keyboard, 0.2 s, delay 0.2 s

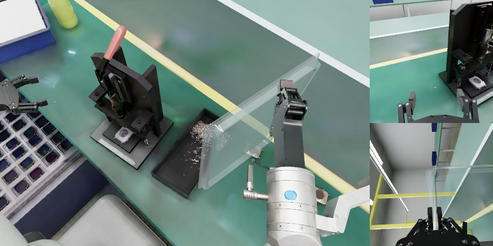R 155 333 225, 14 3 99, 2 100 -3, 7. L -366 533 356, 83 25 50, 52 -1 -86, 71. Camera 697, 0 89 45, 100 0 0

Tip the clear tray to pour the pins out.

R> a10 f34 s3 k10 q3 l8 x7
